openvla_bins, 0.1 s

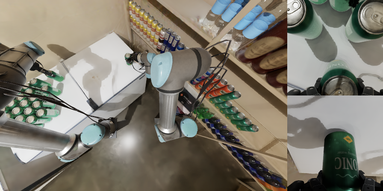R -152 -375 788, -72 -32 62, -56 80 -23, 63. L -824 -187 716, -2 26 97, -90 -43 10, 63. Camera 757, 2 -26 -97

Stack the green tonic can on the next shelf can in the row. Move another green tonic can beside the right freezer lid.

128 127 124 128 128 128 67 128 127 124 128 128 128 67
